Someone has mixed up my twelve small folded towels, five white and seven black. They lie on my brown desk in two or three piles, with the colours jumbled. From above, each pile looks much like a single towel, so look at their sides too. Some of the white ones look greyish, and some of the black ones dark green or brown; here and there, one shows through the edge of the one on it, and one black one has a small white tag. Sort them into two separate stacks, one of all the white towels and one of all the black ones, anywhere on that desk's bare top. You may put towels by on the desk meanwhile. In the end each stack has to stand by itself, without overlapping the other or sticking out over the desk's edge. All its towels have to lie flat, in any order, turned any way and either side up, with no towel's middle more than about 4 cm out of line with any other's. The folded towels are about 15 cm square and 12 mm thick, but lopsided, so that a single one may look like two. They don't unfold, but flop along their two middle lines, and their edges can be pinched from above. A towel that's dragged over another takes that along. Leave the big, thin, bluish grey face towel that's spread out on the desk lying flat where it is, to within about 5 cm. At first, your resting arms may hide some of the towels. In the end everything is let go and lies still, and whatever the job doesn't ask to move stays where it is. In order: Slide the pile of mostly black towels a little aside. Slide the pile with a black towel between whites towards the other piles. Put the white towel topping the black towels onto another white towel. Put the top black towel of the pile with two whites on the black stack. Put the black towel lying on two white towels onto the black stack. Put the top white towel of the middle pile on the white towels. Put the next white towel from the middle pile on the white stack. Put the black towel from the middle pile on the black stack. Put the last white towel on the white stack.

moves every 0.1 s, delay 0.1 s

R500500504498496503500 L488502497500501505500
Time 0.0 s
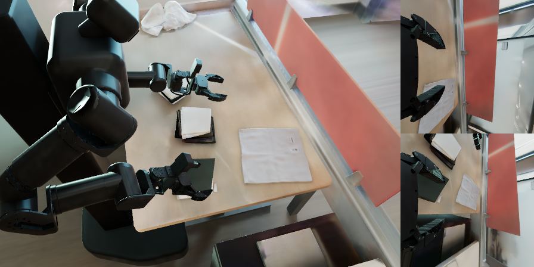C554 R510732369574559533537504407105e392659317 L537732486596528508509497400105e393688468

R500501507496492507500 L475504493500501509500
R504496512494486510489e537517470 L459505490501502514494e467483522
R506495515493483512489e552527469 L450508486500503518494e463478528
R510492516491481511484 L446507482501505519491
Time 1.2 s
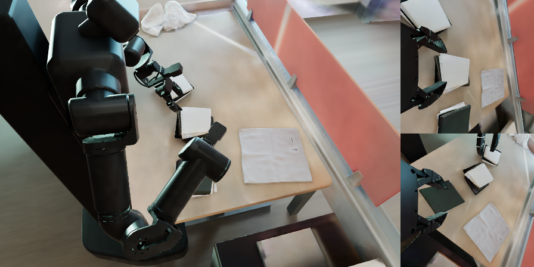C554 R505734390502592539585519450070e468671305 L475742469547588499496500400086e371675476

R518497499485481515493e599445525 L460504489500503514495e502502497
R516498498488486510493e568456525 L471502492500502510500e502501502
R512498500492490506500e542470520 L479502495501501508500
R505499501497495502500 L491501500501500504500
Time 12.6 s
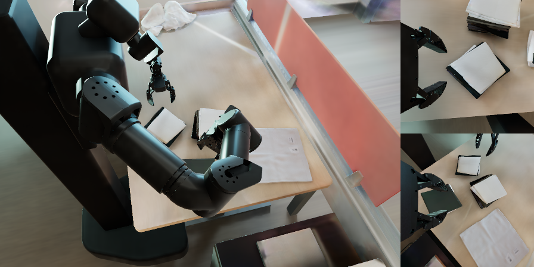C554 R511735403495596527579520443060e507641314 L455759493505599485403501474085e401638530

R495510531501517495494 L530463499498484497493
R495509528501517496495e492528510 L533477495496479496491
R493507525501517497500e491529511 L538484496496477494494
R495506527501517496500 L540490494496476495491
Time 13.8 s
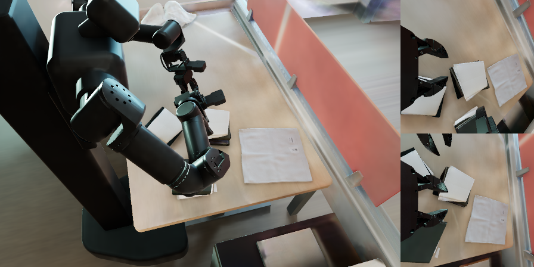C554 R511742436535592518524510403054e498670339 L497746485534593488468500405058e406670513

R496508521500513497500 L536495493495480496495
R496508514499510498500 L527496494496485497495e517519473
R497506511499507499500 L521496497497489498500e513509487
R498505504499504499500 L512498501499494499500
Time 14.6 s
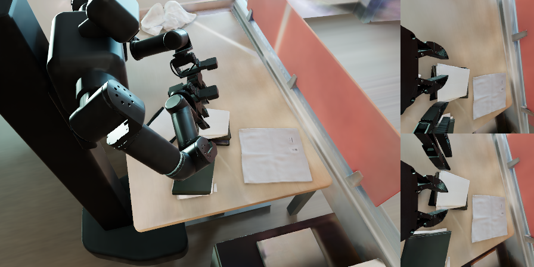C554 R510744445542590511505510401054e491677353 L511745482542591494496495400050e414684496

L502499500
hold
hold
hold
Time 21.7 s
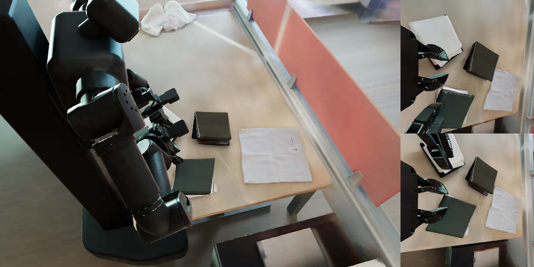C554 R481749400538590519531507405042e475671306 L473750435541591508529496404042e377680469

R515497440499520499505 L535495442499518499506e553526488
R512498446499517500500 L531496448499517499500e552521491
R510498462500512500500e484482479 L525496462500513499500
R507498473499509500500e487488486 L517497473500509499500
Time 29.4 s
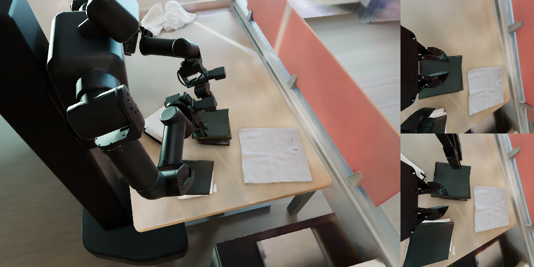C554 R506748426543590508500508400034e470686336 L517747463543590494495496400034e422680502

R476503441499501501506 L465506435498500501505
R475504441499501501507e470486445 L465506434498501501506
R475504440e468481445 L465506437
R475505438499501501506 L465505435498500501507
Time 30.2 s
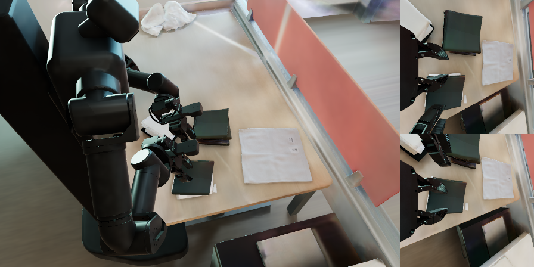C554 R491750381543590504497506400047e456670297 L494750419543590495497496400047e409691477

R488502474e488483484 L482503471
R494500489 L491502487
R498500497 L494502493
R500499502 L498501498
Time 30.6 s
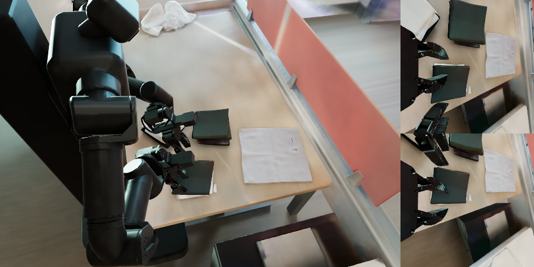C554 R487751372542591503497504400048e453663290 L489751410543590494496495400048e406691471

R500499502 L498501498
R500499502 L498501498
R500499502 L498501498
L498501498
L498500499
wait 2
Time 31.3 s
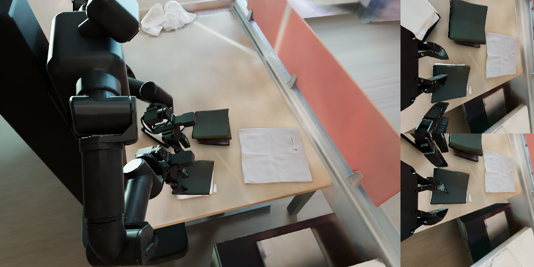C554 R487751372542591503497505400048e452663290 L488751410542590494496495400048e406692471

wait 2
R501510500500501498500 L513510498498503499500
R503521499500503496500 L526521495497506497500
R500533497499504496500 L535531500498507495500
R500539497499503496500 L535536498498509495500
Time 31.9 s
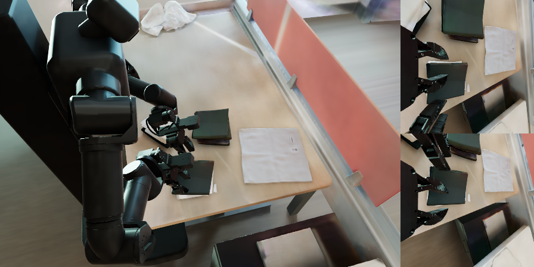C554 R489756373547588503494506400048e450666292 L495756407544589487490491401048e411692472

R498535497 L523533502500505497500
R497529497 L511527504
R499517498499501501460e492506506 L502516501501500500460
R499507498499501501460e494503503 L501506501500500500460e507499505
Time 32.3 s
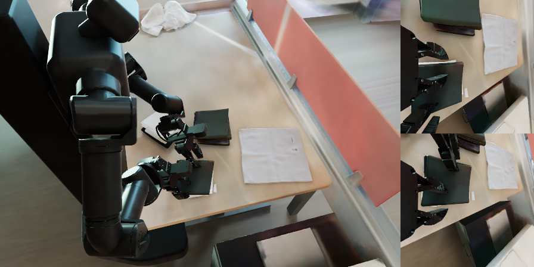C554 R488769373549587501492505400039e446671297 L501769407546587484484490402040e418692475

R501502498500500500461 L503500500500500499461e506499506
R500501500500499500480 L501501500500501500479
R501500502501500499491 L496501495499501501491
R502499502501500499491 L496501495499501501491
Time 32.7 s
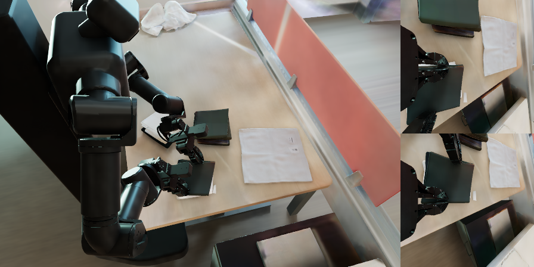C554 R488770371548588500492505400009e445672298 L503769408547587485485492402010e420691476

R502499502501500500491 L496501495499501501491
R502499502 L496501496
R502499502 L497501496
R502499502 L497501496
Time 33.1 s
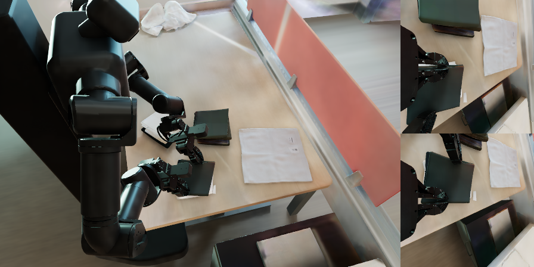C554 R488770371548588500492505400009e445672297 L503769408547587485484491402010e420691476

R502498502 L497501496
R502499502 L497501496
R502499502 L497501496
R503499502 L497501496
R503499502 L497500496
R502498502 L497500496
R503498502 L497501496
R503483503 L497485496
R503468503 L497470495
R507457514 L502459508
R509455521501499499491 L507456524
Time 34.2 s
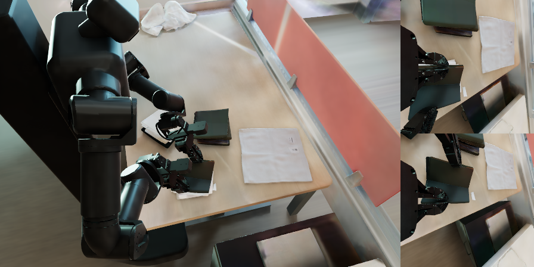C554 R488760374547588501493505400009e447671297 L501759406545587482483488402010e419691478

R518464541502497498491 L518467551503497498491
R523475555502496499491e502530534 L524477565503496498491
R525480564503496499491e501536546 L527482575504495498491
R525482563502497499491 L528481575503495498491
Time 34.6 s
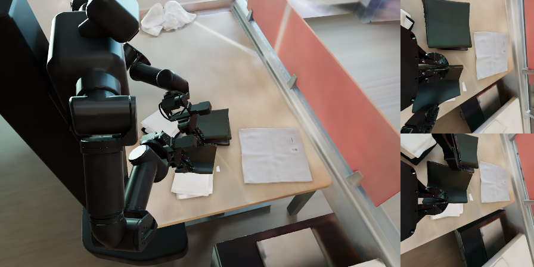C554 R495748395548587507499509400009e450679307 L507748426545588484485490402010e420687488

R523485563502496499491 L528481575503496498491
R524484564502496499491 L529481576504496497491
R522485563502496500491e511520561 L528481576504496498491
R520485565502495500491e510514562 L528481577504495498491
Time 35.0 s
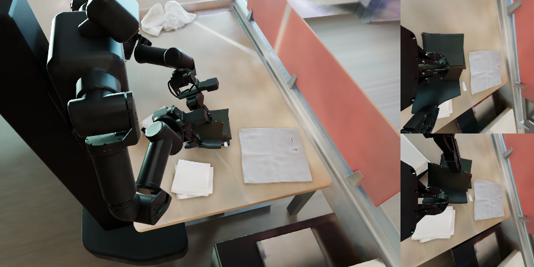C554 R504741422548587513506512401009e455689329 L515742452545588486488490401010e421680502

R518499555501496500491 L527492570504495497491
R515511548501496501491 L524504562504495498491
R507532529 L516523543503496499491
R502544515 L513535529503497498491
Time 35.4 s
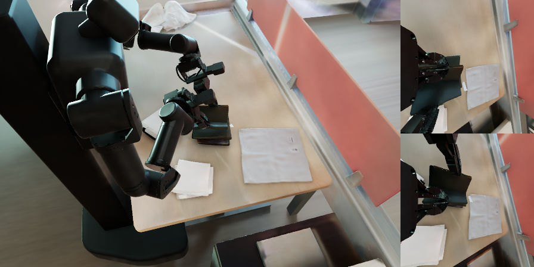C554 R512743442548586519510516402009e459691346 L522746474547588490492493401010e422674509

R495544501 L506534515
R494533496 L504525510
R495520496499499501521 L503514504500500499521
R494511498499499501521 L501506500500500499521
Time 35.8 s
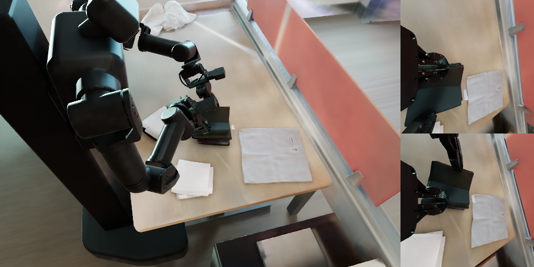C554 R511756442547586517510514402012e459692349 L523757478548588492493495400012e422675509

R496505499500500500517 L502501500500500500517e499503496
R497504498499500500507e505499498 L504498505501499499507
R496504497e505499498 L505497507
R500503496 L504497507
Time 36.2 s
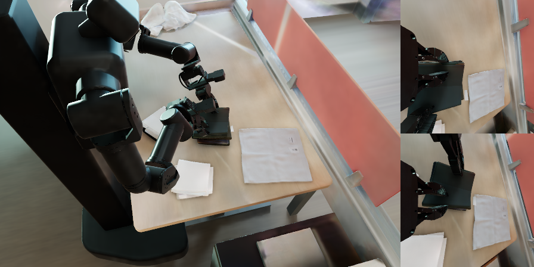C554 R510757443547586518511515402030e459691349 L522758476547588490492493401029e422676508

R500503496 L505497507
R499503497 L504497506
R499502497 L503498504
R499501498 L502498503
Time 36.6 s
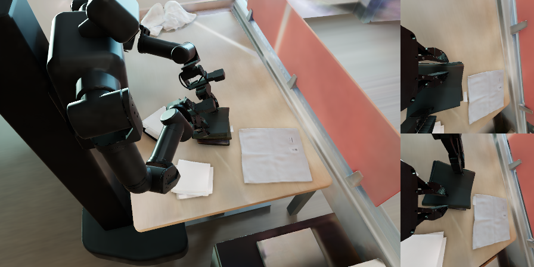C554 R510757443547586518511514402030e460691349 L523758477548587492493494400029e422676508

L502499501
hold
hold
hold
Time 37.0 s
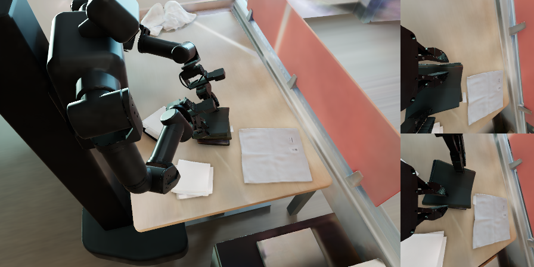C554 R510757442547587517511514402030e460691348 L524757478548587492493495400029e422675508

hold
R499484502 L498484498
R499468504 L496468496
R492464506501495500500 L480466496500495500500
R484469505501490500500 L462473497500489501500
R473486502499485500507 L439491493499484502507
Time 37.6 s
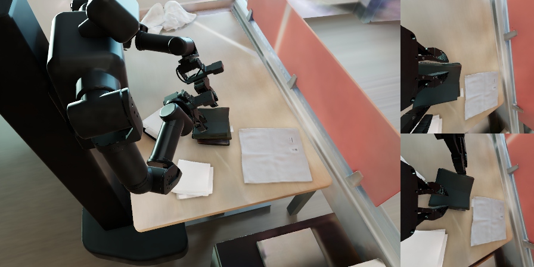C554 R507747443545587519515513402030e461691347 L519746477549587496500495400029e416674509

R466498503499482500507 L430501494499481502507
R462504502498480501508 L420508490498481504509
R463503502498481501505 L422507491498480503506e425485475
R464502502499481500506 L422507490498480503506e426479469
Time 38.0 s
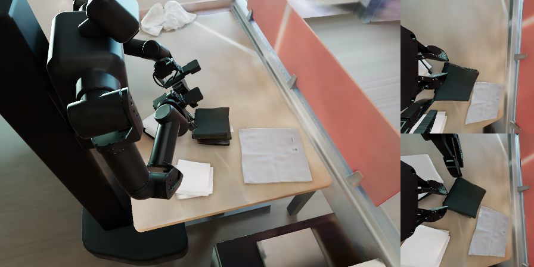C554 R491746444537588529543511410038e463690342 L489745475546588510531495405039e387671502

R463503502499481501505 L421507489498480503500
R463503501498481501506 L421506490498480503506
R464502502499481500500 L420506489497480503505
R466503502499482500505 L426505490498482503506
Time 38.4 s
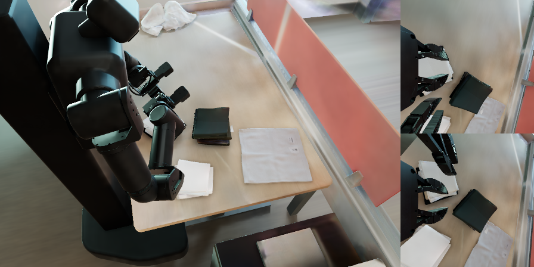C554 R477747445528589535563510423044e465689340 L463746474541589521555494416044e364661490

R469503501498484501500 L431506490498483504500
R477502502499488501500 L448505491498487503500
R484500503500492500500 L462504493498491503500
R493500501500496499500e497501501 L481502496499496502500
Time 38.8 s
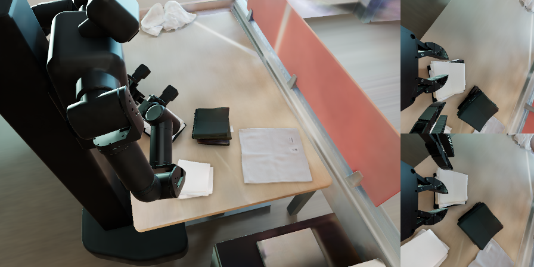C554 R465749445519590538577510438048e467689340 L439748471533590528573495431048e350646478

R498499502 L492501497e496495493
L498500499e498498495
hold
hold
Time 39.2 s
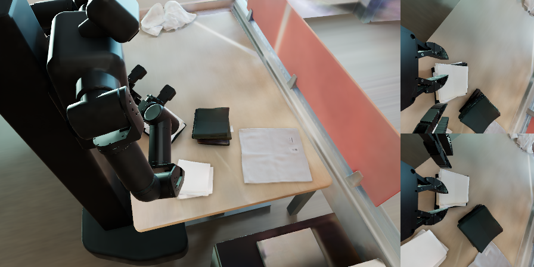C554 R464748445520590538578509439048e466689340 L437748471532590528573495432048e349645476

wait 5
R503510501 L508511510
R506521502 L517521520
R507532501499501500500 L525530529501501499500
R508537502499502500500 L527535531501502499500
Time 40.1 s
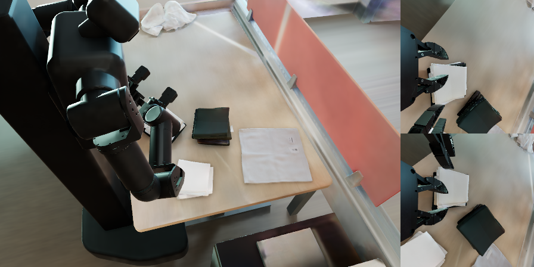C554 R466755446520590539578510438048e466689341 L442756476532591526573494432048e352650477

R504533500 L518532522
R502528499 L510526512
R500516499500500500460 L502516502500500500460
R499507499500500500460 L501506501500500500460
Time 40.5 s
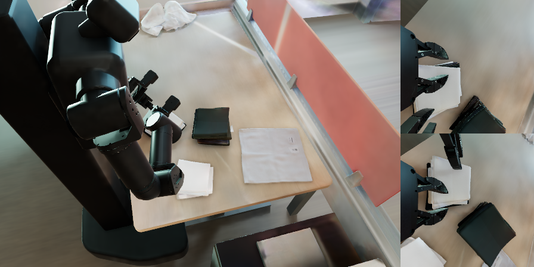C554 R467766447520590538577510437043e465690342 L446766481532591527572495431044e357658479

R499502499500500500462 L501502501501500500461
R499502499499500500481 L500502501501500500479
R499501499500500500489 L500501500500500500491
R499501499500500500489 L500501500500500500491
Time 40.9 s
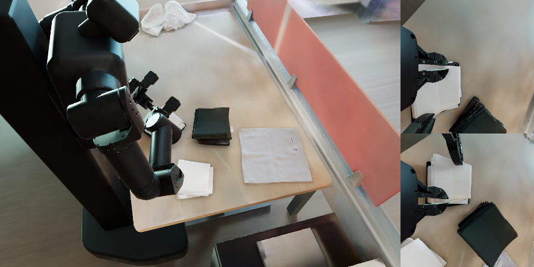C554 R467767447520590538577510437012e465690342 L446767482532591527572495431010e358659479

R499500499500500500489 L501501500500500500491
hold
hold
hold
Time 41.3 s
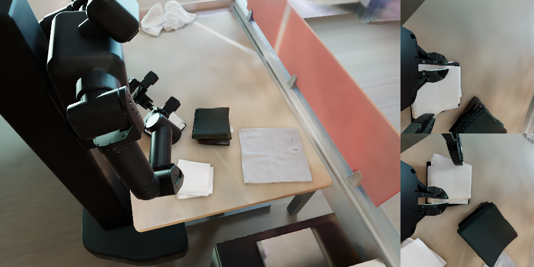C554 R467767447520590538577510437012e465690342 L447767482532591527572495431010e357659479

hold
R498485501 L502484498
R497470503 L504469497
R500453497 L510452491
R505443487 L514442486
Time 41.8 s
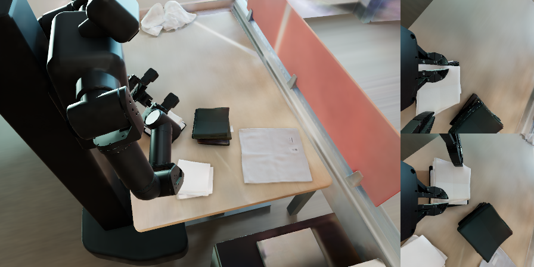C554 R466756446520590538577510437011e465689339 L448756479531591527572496431010e357658480

R514457467500510499490 L527454470500509498491
R519473453500519499490e475497459 L537470458500518498491
R518489442499521500490e468493450 L542486446500520499491
R522495441499521499490 L545494443500518498491
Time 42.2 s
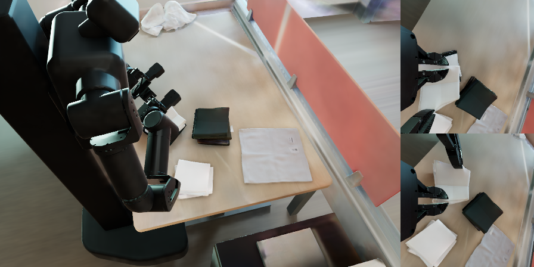C554 R471743429527591533563509423011e460686325 L460743463536591521557496418010e363664481

R523499438499521499490 L546498440499517499491
R523498438499520499490 L545498440499517499491
R524498438499520498490 L546498440499518499491e551541469
R524498438499520498490e477470458 L545498442500518499491e554536466
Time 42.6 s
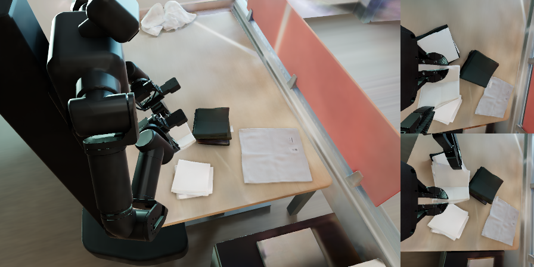C554 R479743404535591523539508408011e452677306 L477743439541591510535495406010e382681474

R524500437498520499490e477469462 L544500442500517499491
R524502436498521499490 L544502442500518500491
R521519443498519498490 L539518450500516500491
R519534450498517498490 L535534458500514499491
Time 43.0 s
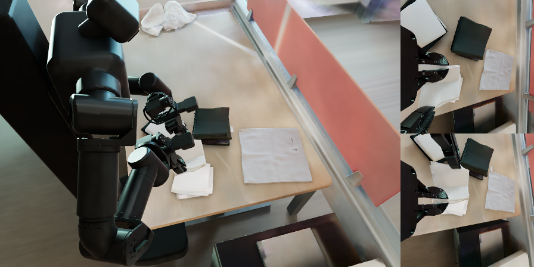C554 R487745381541591512512507401011e445667293 L495745415543590498511493401010e402691464

R511547466498510499490 L519547476501508500491e534504509
R508552479498503499490 L510551490e523501512
R503543488 L502544504503500501491
R503531492e491510510 L500530506
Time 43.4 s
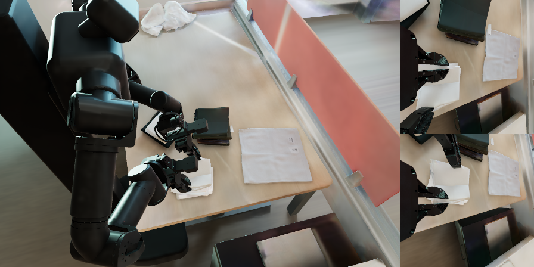C554 R490762372542591507504506400012e442666292 L500762408542590496503494400010e414693465

R503516498500501500519e492507507 L500516504501500500520
R502507499500501500519 L499508502500500500520e506499510
R503502500500500499515 L499502500500500500517e506499509
R502501500500500499506 L501501502501500499507
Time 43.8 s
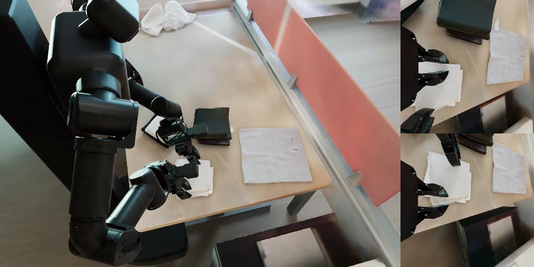C554 R490768370542591506504505400026e439669295 L500768409542591496504494400025e415693467

hold
hold
L499501502
hold
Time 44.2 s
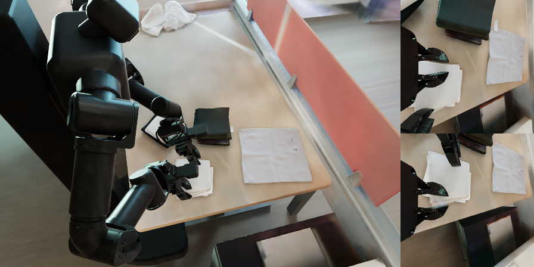C554 R490768370542591506503505400029e439669295 L500768409543590497504494400029e416693468

hold
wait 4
R500484501 L499484501
R500468502 L498468501
R496463518501494500500 L488464512500495500505
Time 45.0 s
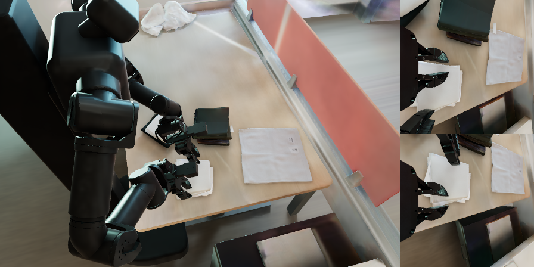C554 R490765370542590506503505400029e440668294 L499764410542591497504495400029e414692469

R492467533501488500500 L477468524500490500505e471495514
R487479550501482501507 L460483537499485500506e452489521
R485490561502479500507 L452492544499481500500
R484494566502478500509e507531534 L443499548500480502506
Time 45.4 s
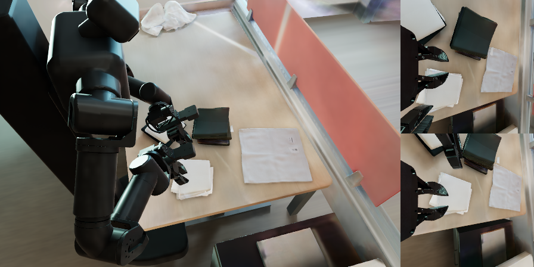C554 R485755385539591514523505403033e443670297 L489753422543590504521494402034e401689474

R484495565502478500506e509531539 L445498547500480501505
R486494564502479500506 L445498548500481501506
R485495564502478500500 L445498547499481501500
R485495565502478500506 L445498548500480501506e448455507
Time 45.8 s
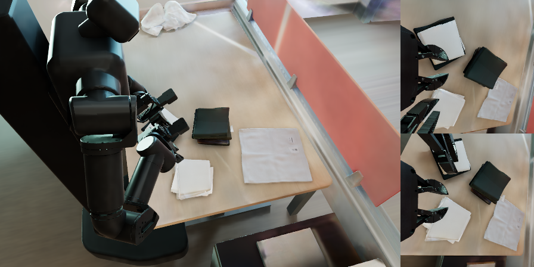C554 R477753414530591529556508417041e449683315 L466752445540590518552494415041e375674483

R485495564501478500505 L444499548500480502505e452453503
R486495560501479500506 L447499545500481502506
R488495555501481499500e517511550 L452499542501483502500
R492497539501486499500e512506537 L464499530500488501500
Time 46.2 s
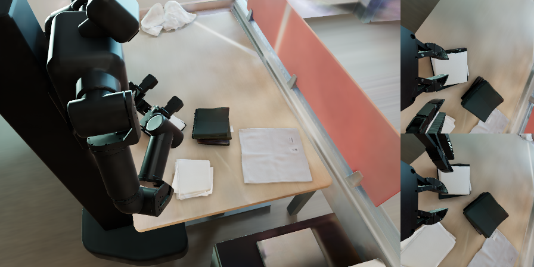C554 R471752436521591537575509435047e456690331 L448751461534590527571494430047e361660486

R494498527501490500500 L474499521500492501500
R499500512500495499500 L487500511500496501500
R500499505 L496500503
hold
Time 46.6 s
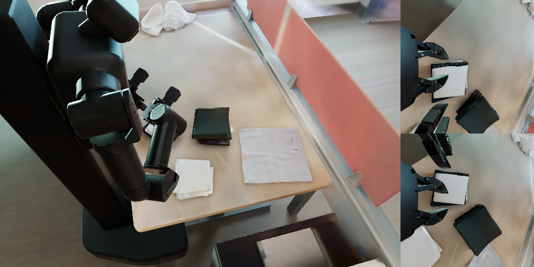C554 R468751445516590540583510444048e459691341 L440751469530590530578495437048e356652487

hold
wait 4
R501510503 L509511508
R501521507 L519521516
R500531508 L528530524
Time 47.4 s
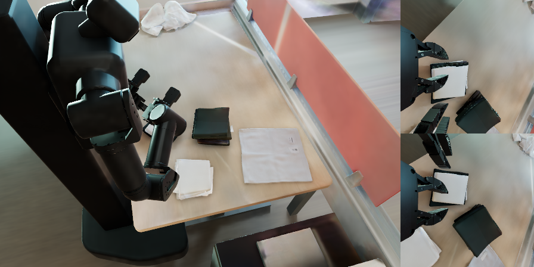C554 R469754446517590540583509444049e460691342 L441754470529591529578495437048e358654488

R499536509499498501500 L530535524501499499500
R499533504 L520532517
R500527501 L511526508
R499516500500500500460 L503516501500499500460
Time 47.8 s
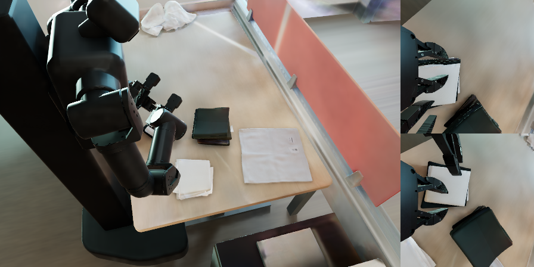C554 R469767449516590540583510445049e461691345 L450766478530591530578495438048e364663487

R498506500500500500460 L502507499500500500460
R499501500500500500461 L502502499500500499461
R499501500500500500480 L500502499500500500479
R495500501501499502489 L502500496499500500490
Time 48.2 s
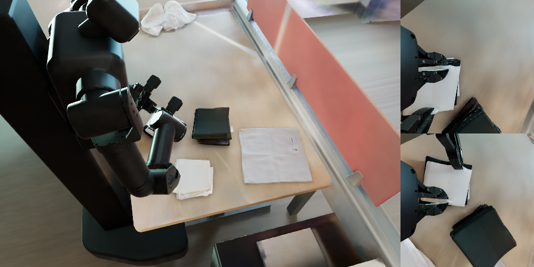C554 R470770449518590539583508445011e461691345 L450769479529590531579496439011e365665486

R495500501501499502489e504499499 L502500496499501500490
R496500501500500501489 L502500496499501499490
R496500501 L502500496
R495499502 L501500497
